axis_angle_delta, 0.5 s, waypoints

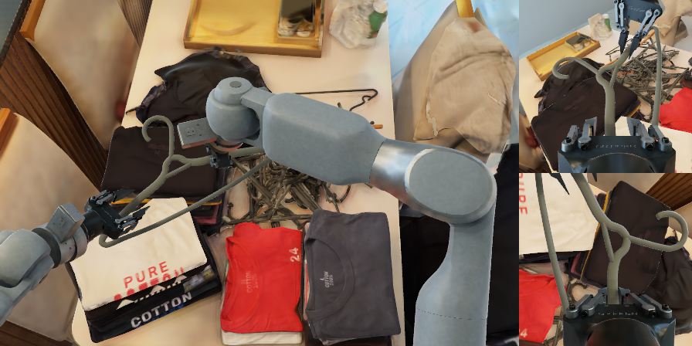R 628 -38 280, 28 16 -95, 96 2 29, 18. L 573 130 278, 51 -60 -61, -84 -51 -20, 48. Camera 98 -4 1227, 44 -12 -89, -26 -97 0

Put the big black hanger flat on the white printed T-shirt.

right position: 0.0 0.0 0.0; rotation: -0.04 -0.75 0.66 0.1; gripper: 0.0
left position: 0.8 -0.5 -0.7; rotation: 0.30 -0.57 0.76 0.3; gripper: 4.3
